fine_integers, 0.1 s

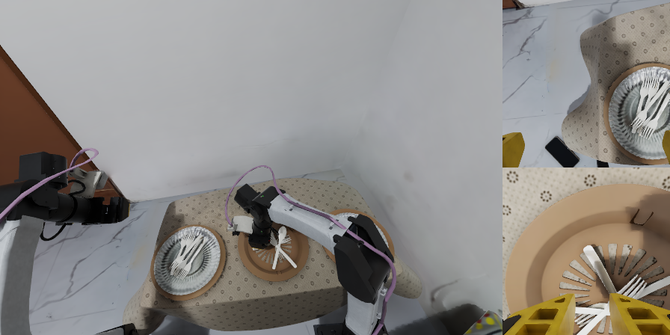R 276 -54 91, 3 11 -99, 98 -21 1, 23. L 279 360 303, 47 2 -88, 2 -100 -1, 94. Camera -47 -26 795, 69 -2 -73, -5 -100 -2
27554,-5434,9098,-23878,-19338,-1415,2289,27888,35971,30269,-30392,-316,-7519,9412

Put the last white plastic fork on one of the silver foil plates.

25451,-11039,10398,-27563,-14335,-770,2229,27872,35979,30280,-30393,-327,-7520,9440
